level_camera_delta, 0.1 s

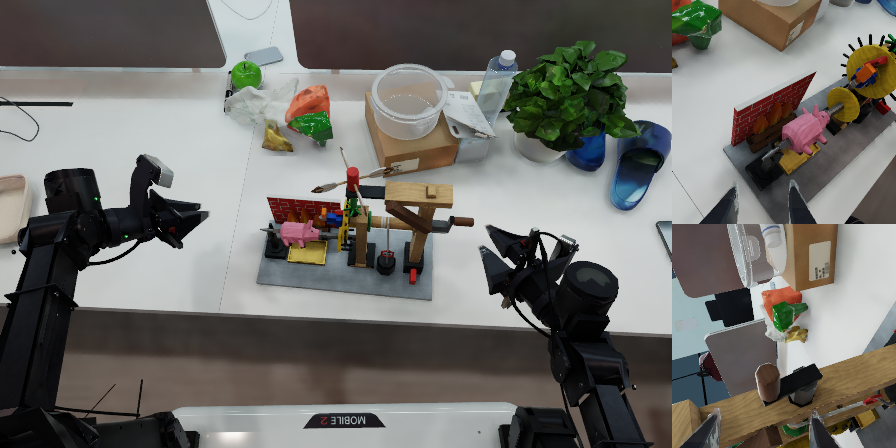R 222 648 316, -40 30 87, -4 94 -35, 43. L -256 618 368, 71 51 50, 67 -26 -69, 25. Camera 863, -4 88 48, 100 4 0

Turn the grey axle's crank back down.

R489504516500500500499 L500500500500500500501
